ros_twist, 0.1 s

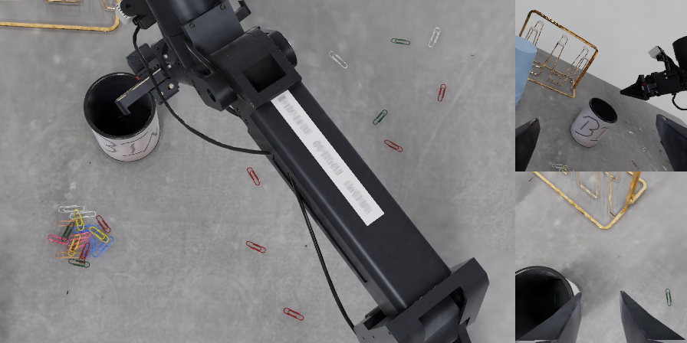R 491 59 148, 44 38 -81, 66 -75 0, 29. L 220 254 220, 96 -25 -10, -15 -81 56, 88. Camera 154 -3 868, 27 -6 -96, 0 -100 6

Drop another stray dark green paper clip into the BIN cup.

right_twist: {linear: {x: 0.146, y: -0.173, z: -0.167}, angular: {x: 0.02, y: -0.01, z: -0.03}}
right_gripper: {position: 0.029}
left_twist: {linear: {x: 0.000, y: 0.000, z: 0.000}, angular: {x: 0.00, y: 0.00, z: 0.00}}
left_gripper: {position: 0.088}
